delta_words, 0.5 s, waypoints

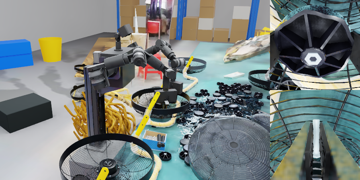R 215 777 1686, -1 100 1, -98 0 -21, 4. L 291 770 1879, -1 100 2, -78 -2 62, 63. Base. Head 0 60. Camera 849, 0 34 94, 100 0 0

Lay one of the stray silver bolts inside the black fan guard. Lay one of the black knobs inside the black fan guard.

R down 6 cw 1 close 4 L left 1 down 7 near 1 tipaway 0 close 41 B500500500 E500500
